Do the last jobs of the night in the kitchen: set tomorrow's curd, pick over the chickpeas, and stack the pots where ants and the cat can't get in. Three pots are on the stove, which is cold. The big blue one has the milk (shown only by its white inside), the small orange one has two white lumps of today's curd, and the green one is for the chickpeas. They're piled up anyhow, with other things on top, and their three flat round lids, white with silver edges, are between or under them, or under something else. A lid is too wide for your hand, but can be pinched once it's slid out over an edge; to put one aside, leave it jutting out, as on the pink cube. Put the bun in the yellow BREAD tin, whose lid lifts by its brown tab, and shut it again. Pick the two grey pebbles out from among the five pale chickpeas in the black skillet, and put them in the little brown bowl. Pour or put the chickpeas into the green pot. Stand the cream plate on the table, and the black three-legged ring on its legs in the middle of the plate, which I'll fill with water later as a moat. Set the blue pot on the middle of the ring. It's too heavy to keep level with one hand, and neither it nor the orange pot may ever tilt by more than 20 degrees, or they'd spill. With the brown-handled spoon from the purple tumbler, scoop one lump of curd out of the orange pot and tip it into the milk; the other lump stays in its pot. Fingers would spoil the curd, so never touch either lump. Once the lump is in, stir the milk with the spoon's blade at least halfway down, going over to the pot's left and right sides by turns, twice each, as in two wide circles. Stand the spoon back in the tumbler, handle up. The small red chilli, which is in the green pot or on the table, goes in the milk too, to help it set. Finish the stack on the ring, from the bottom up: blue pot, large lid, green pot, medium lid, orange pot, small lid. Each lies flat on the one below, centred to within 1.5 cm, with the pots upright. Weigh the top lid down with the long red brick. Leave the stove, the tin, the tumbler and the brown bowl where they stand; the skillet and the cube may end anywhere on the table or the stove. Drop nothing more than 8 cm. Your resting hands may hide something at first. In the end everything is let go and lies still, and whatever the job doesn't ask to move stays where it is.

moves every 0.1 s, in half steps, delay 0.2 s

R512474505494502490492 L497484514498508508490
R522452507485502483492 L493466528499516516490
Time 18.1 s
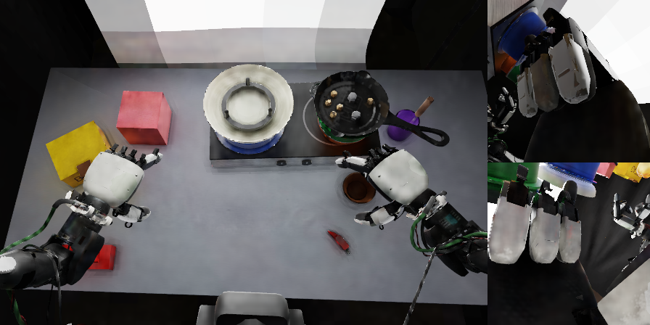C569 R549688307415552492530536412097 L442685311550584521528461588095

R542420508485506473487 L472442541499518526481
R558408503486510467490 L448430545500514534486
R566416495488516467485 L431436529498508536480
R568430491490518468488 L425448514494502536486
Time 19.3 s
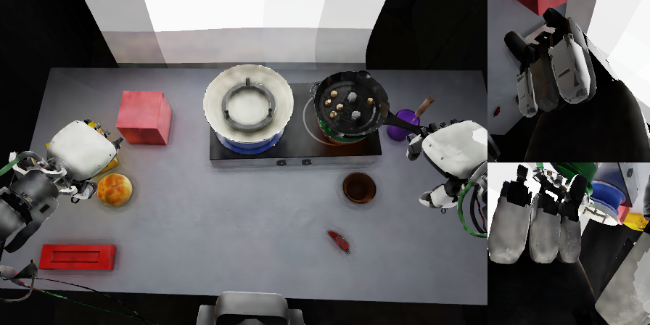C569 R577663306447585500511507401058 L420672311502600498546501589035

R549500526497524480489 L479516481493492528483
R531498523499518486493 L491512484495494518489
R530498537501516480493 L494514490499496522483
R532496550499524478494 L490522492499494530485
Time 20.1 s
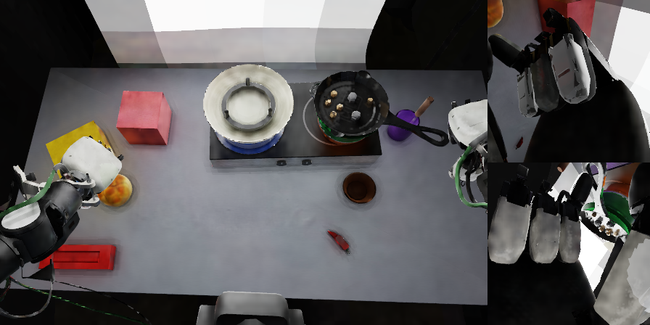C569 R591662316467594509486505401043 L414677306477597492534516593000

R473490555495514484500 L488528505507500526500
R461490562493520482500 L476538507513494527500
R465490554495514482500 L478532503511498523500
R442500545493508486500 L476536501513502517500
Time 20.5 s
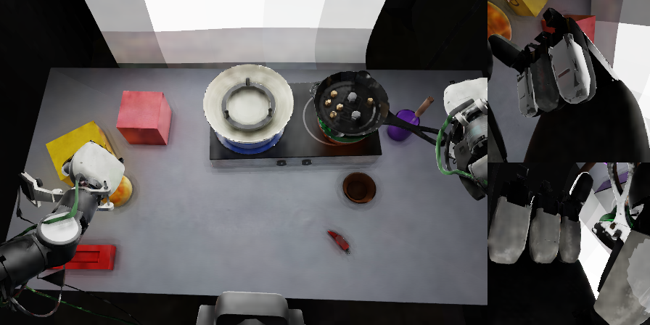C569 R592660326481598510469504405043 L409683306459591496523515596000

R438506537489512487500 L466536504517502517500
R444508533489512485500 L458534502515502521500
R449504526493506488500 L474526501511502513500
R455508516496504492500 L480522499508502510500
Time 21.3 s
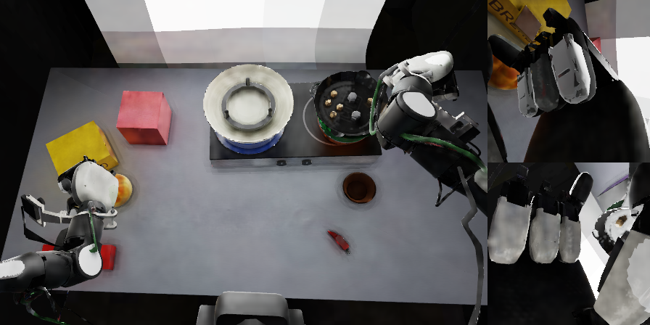C569 R577662336496600502459500409042 L400692305447584509523505597000

R480506503498502496500 L490508500504502502500
R482504503 L490508500506504502500
R482504503496502496500 L488508501504504504500
R484504501 L492506500
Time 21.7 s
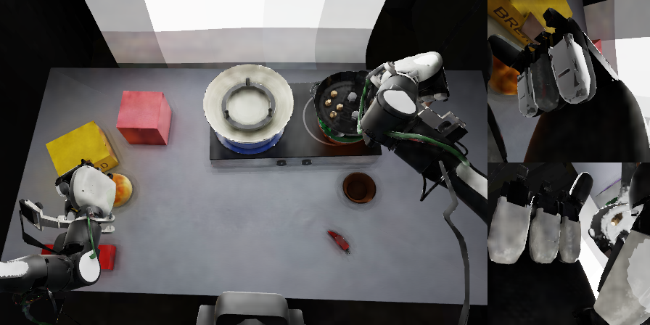C569 R574663336499600501457500410042 L398694305445583513524501597000

R490502500 L498502502
R496500500
hold
hold
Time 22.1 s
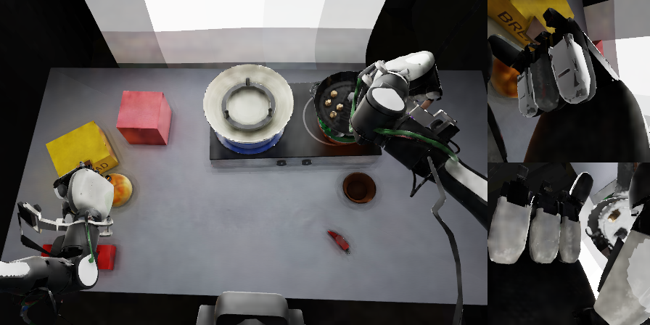C569 R572663337500600500457500410042 L397695304444582513525501597000

hold
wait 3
R498520500
R500542500
R500552498
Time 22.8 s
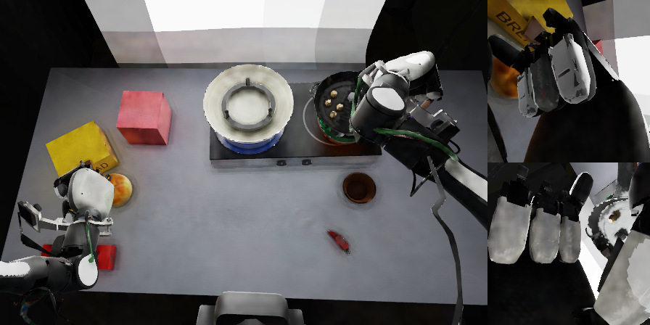C569 R573664337500600500456500410042 L397695305444582514525501597000

R502548500
R502532500
R502512502500500498460
R500502502500502500460
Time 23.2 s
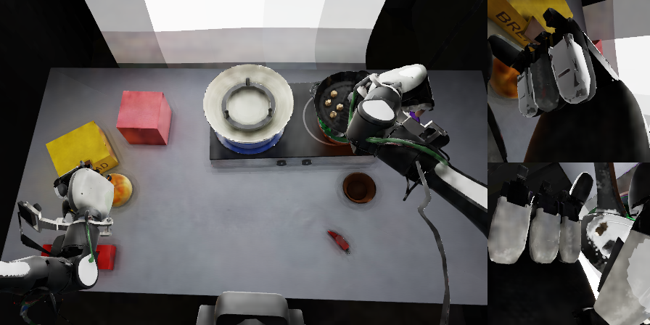C569 R572674336500600499456499410042 L397695305444582514525501597000

R500500502502500500476
R500500502502500500488
R500498502500500500488
R500498502500500500488
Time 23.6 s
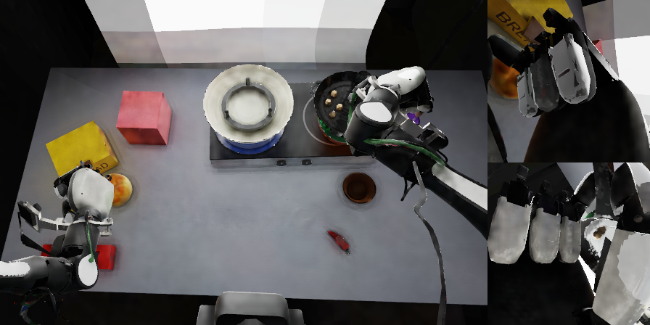C569 R572674336500600499456499410015 L397695305444582514525501597000

R500486500
R500470500
R500460502
R500458502
R502474500
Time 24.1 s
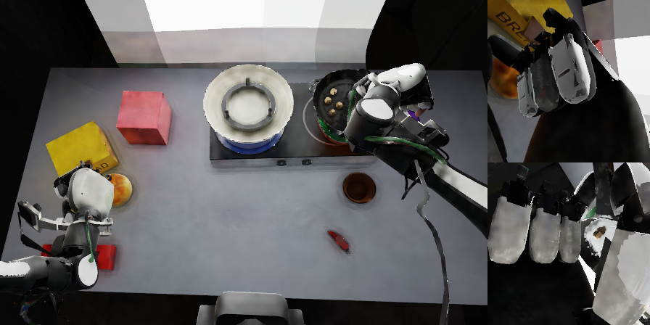C569 R572670337500600499456499410015 L397695305444582514525501597000

R500488500
hold
hold
hold
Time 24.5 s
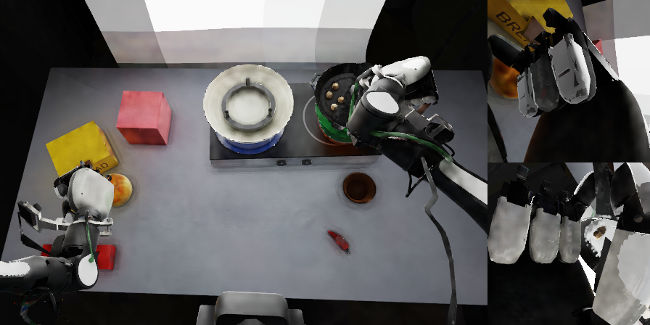C569 R572667336500600499456499410015 L397695305444582514525501597000

R523486485
R547474470
R545478472
R553478469502506500490
R556474465
R558468461500504502490
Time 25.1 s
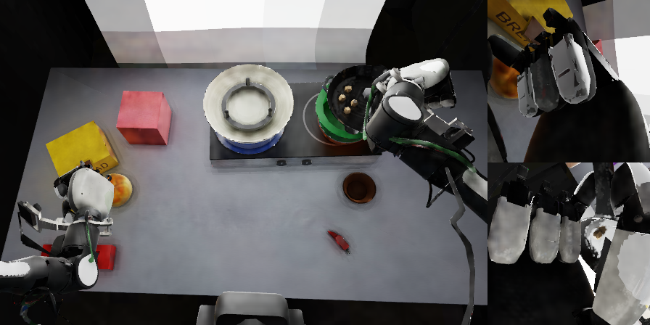C569 R579663332500600499456499410015 L397695305444582514525501597000

R545480472
R548494468502506502490
R556504461
R562506455
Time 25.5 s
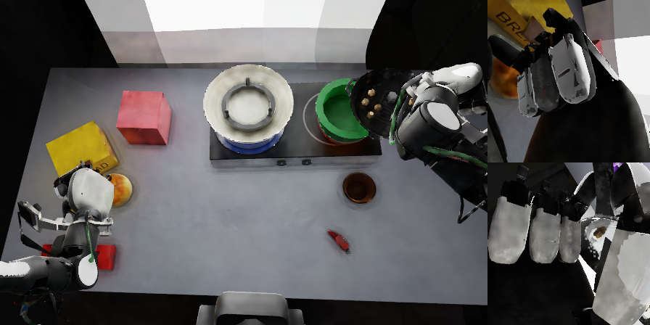C569 R588659326500600499454499411015 L397695305444582514525501597000

R550504468
R547520470500506498490
R543538470
R548546464
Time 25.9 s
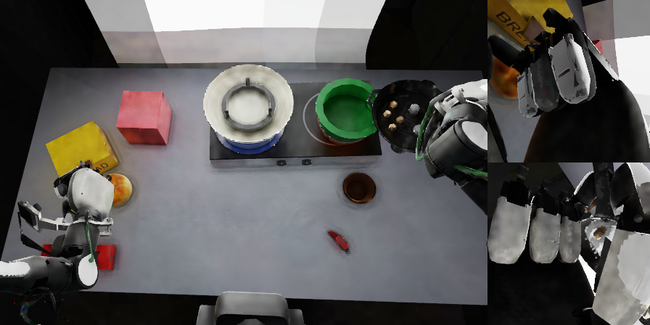C569 R598660319500600500452500412015 L397695305444582514525501597000

R541528472
R541532476498504498490
R537548478
R541558472
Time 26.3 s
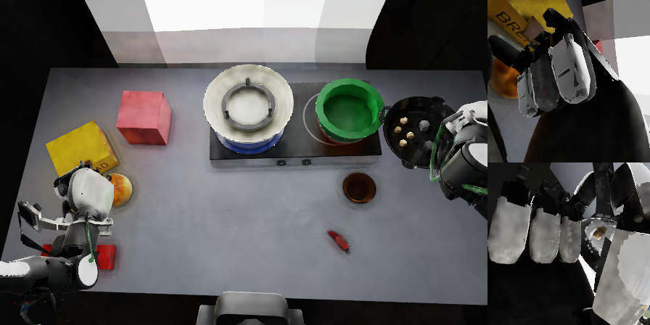C569 R605667314500600501451501413015 L397695305444582514525501597000

R543560472
R547558472496500494490
R539548478496500494490
R535550480498500494490
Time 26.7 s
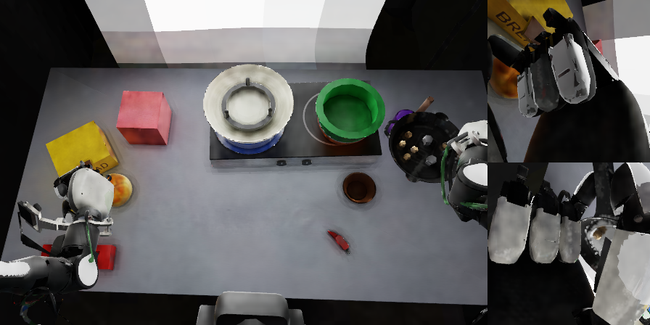C569 R610680309497600501451499413015 L397695305444582514525501597000

R533556480
R533552478496498494490
R531554478496498494490
R533560478
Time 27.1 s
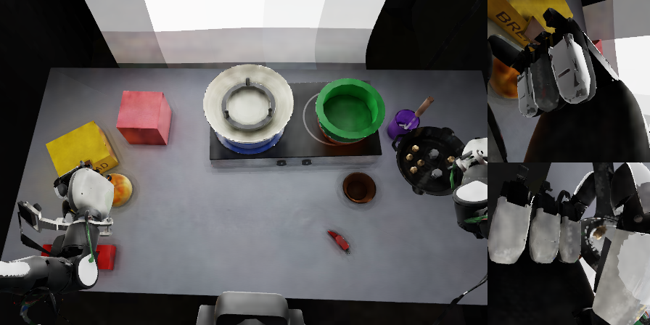C569 R616691305498600501450500413015 L397695305444582514525501597000

R539564476496500496490
R537564478496500496490
R533562480
R523552485
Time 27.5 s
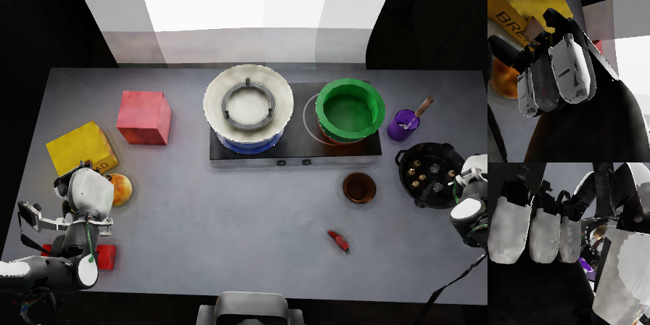C569 R621702301498600500449499414015 L397695305444582514525501597000

R516540491
R508534498
R506532500
R506520500500500498526
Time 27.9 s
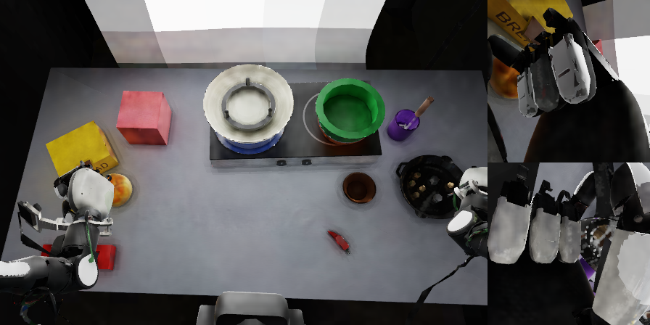C569 R624711299499600499450498414015 L397695305444582514525501597000

R504508500500500498526
R506500502500500498520
R504500500500502498512
R504500500500502498508
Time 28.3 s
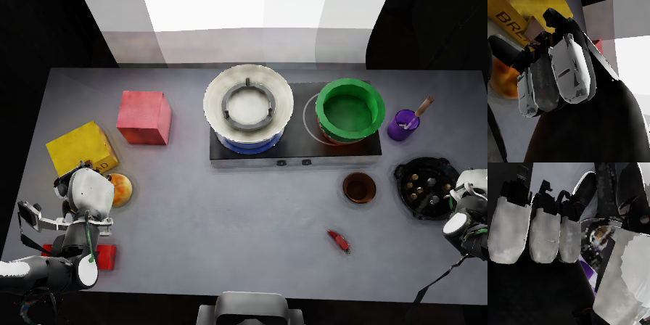C569 R624714300499600500450499414027 L397695305444582514525501597000

R502500500500500500506
R502500500500500500506
R502500498500500500505
R500500500500500500505
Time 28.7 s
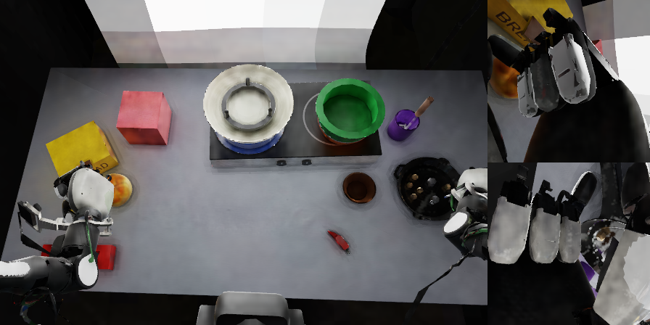C569 R625713300500600500450500413031 L397695305444582514525501597000

R500480500500500500505
R500460500
R502446502
R504442502
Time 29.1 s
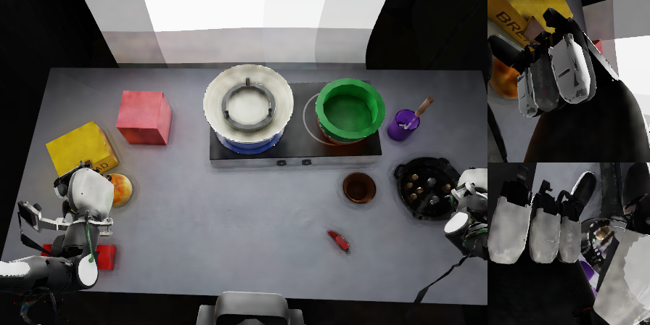C569 R625712299500600499450499413032 L397695305444582514525501597000

R502462502
R500484500
hold
R496502498
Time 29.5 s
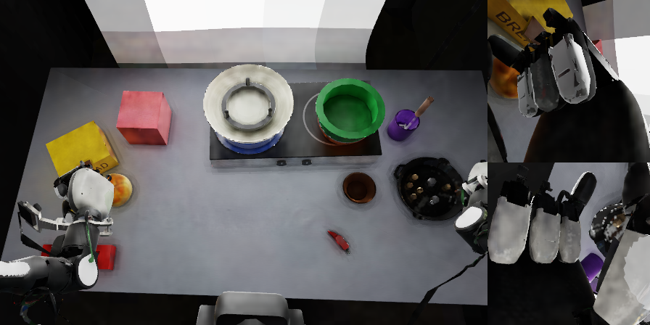C569 R626703300501600500450501413032 L397695305444582514525501597000

hold
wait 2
R481476515506500498505
R463450530512500493505
R446424547516504491505
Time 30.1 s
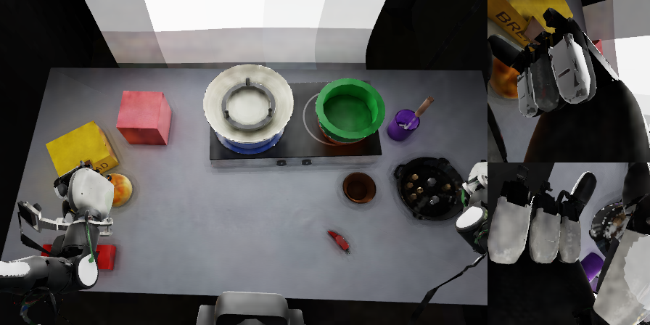C569 R624702300501600500450501414032 L397695305444582514525501597000

R443408557516508491505
R437408559514510497506
R435412557510510500506
R431416557504510504506
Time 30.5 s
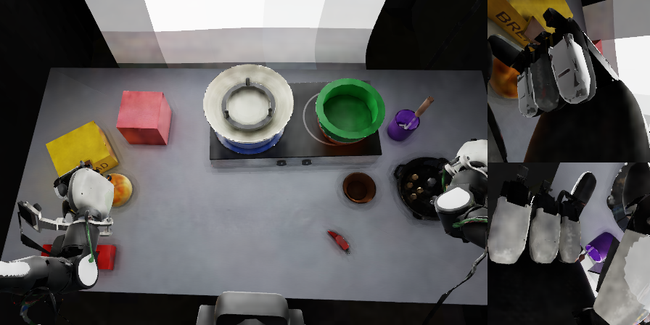C569 R614686310510599506450511414033 L397695305444582514525501597000

R429416560498510506506
R419426568492502510505
R415430572491498512505
R421452566491494512505
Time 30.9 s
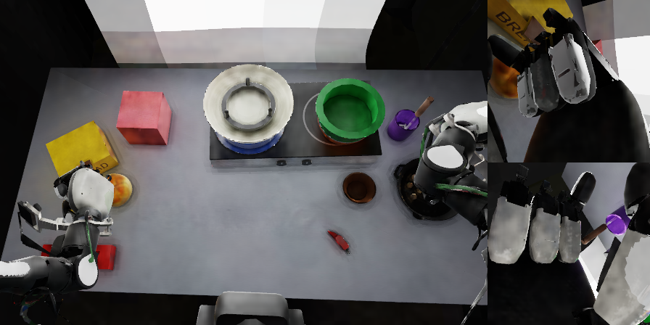C569 R602669321511599502446508416035 L397695305444582514525501597000

R429468558490492510505
R434476551488492509505
R454482538492494506500
R452492540492492506500
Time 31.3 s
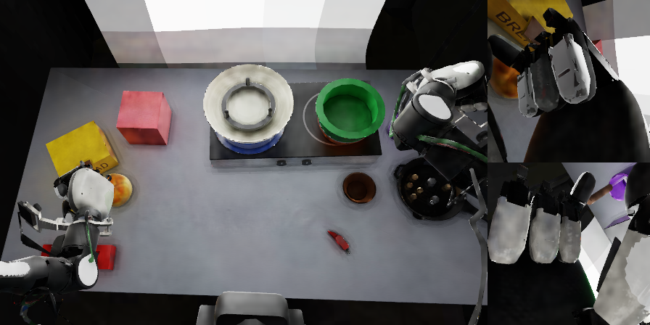C569 R590661331505600495450499414036 L397695305444582514525501597000

R446500545490490506500
R440500553490488506500
R450500540494490504500
R448510541496490506500
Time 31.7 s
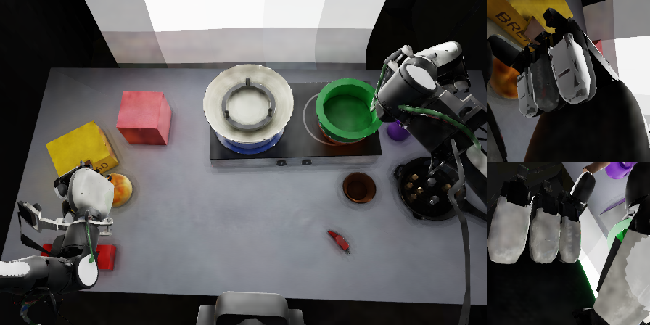C569 R581660339502599488456490411036 L397695305444582514525501597000

R446520543494490506500
R444524549494490506500
R456518536494492502500
R450520536496490504500
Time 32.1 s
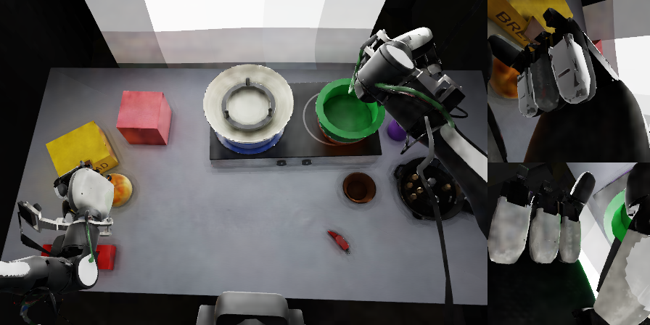C569 R572662348499599485462486409036 L397695305444582514525501597000

R450524540496492504500
R454526540496492504500
R456522534496492504500
R471514519
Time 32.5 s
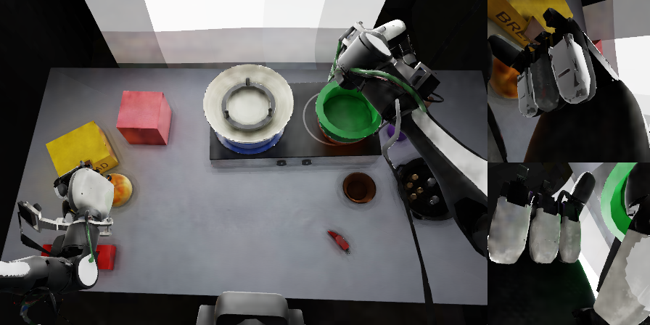C569 R563666355497598482468482407036 L397695305444582514525501597000

R477512517
R481512517498498502500
R483512515
R483510513500498502500
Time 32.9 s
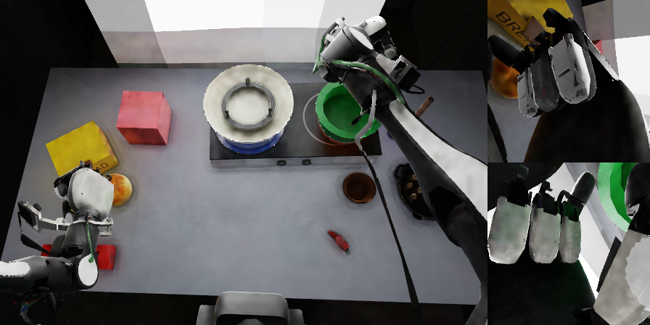C569 R558668359496598481471480406036 L397695305444582514525501597000

R485510511
R487508511500496500500
R490508508
R490508508498498500500
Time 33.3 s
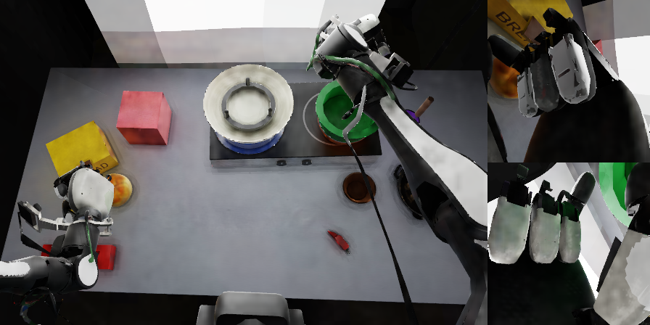C569 R555670361495598481473480406036 L397695305444582514525501597000

R492508508
R494506504
R498504502
hold
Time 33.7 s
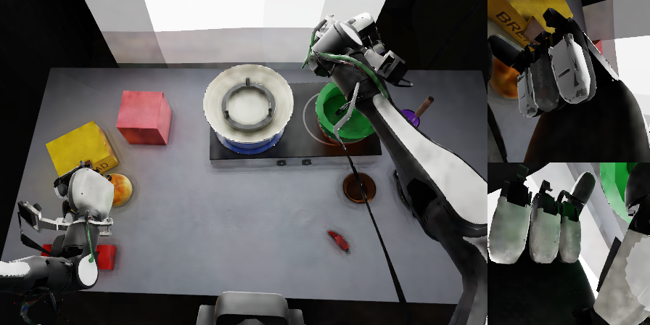C569 R554671363495598480474480406036 L397695305444582514525501597000

hold
hold
hold
hold
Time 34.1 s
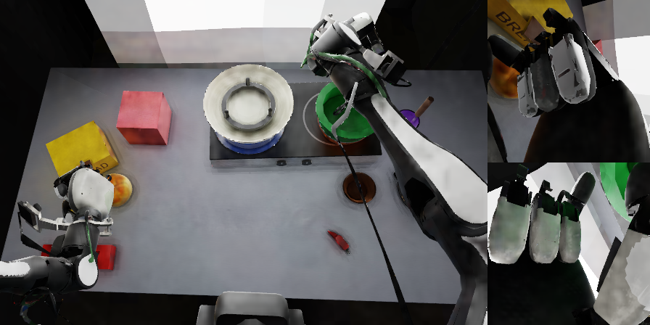C569 R554671363495598480474479406036 L397695305444582514525501597000

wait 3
R500522498
R500544498
R500558498
R500552498
R498536498
R498516500500500502462
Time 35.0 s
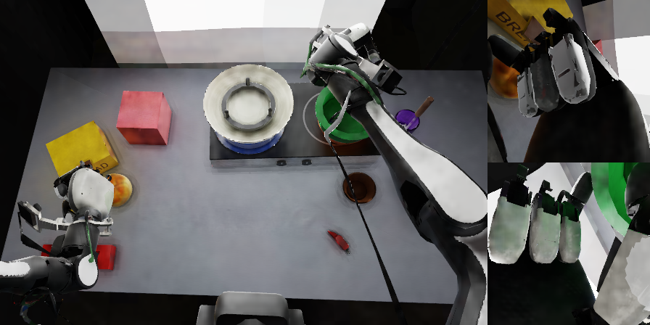C569 R554680362496598480474479406036 L397695305444582514525501597000

R498502502500500502462
R500498502502500500478
hold
hold
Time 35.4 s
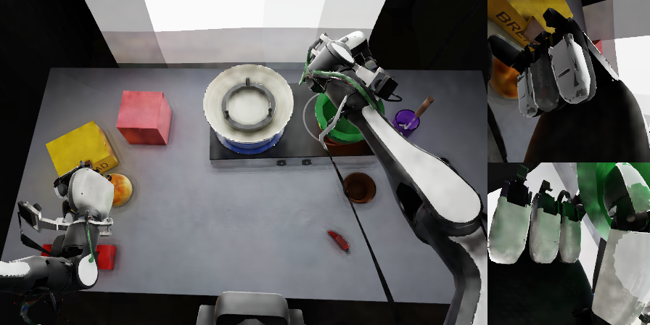C569 R554683362494598479474479406003 L397695305444582514525501597000

hold
hold
R498484500
R498470500
R500460502
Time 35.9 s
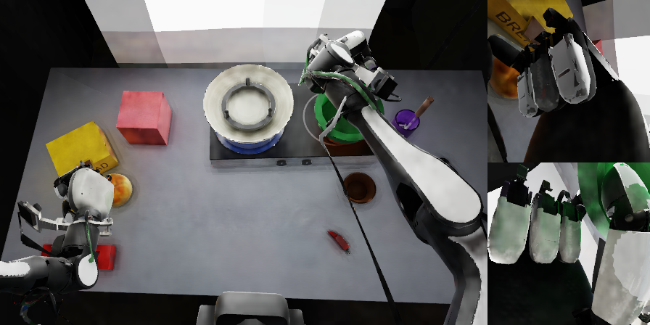C569 R553682362495598480474479406003 L397695305444582514525501597000

R504458502
R504474500
R502490500
hold
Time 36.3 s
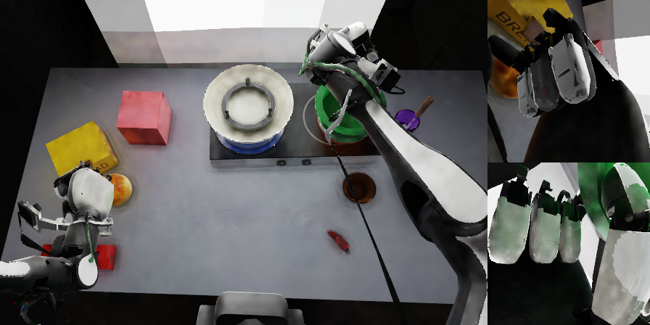C569 R553675363494598480474480406003 L397695305444582514525501597000

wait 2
R515502471498508500500
R527504445498518500500
R543504430498522498500
R551502429500522496500
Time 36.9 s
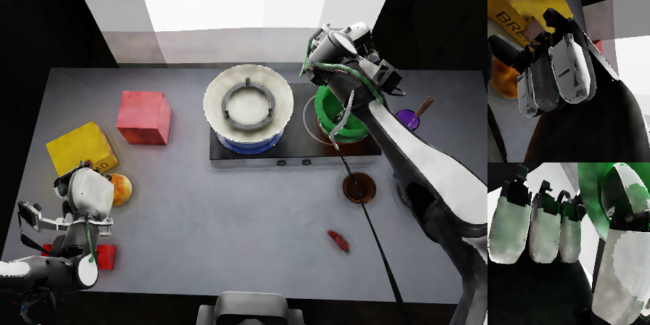C569 R553676358492598480470479407003 L397695305444582514525501597000

R551502429500522498500
R534500454500512498500
R534502454498512498500
R535504444500518498500
